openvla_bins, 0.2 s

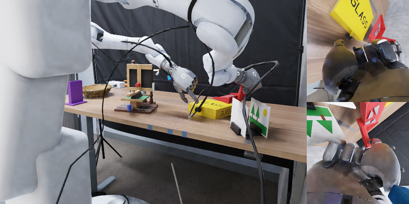R 405 -81 1040, 9 33 94, -98 -13 14, 17, tips -44 -153 233, -41 -177 233, -20 -146 137, 1 -147 132, 19 -153 122. L 184 -6 1109, 45 73 52, 68 10 -73, 46, tips -39 142 235, -37 197 235, -8 146 136, 12 148 131, 31 154 121. Camera 336, 1 -97 -23

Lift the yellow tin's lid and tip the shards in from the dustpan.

134 132 120 126 131 127 0 128 128 128 128 128 128 128 128 128 128 128 128 128 128 128 138 135 132 130 137 124 130 128 128 128 128 128 128 128 128 128 128 128 128 128 128 128
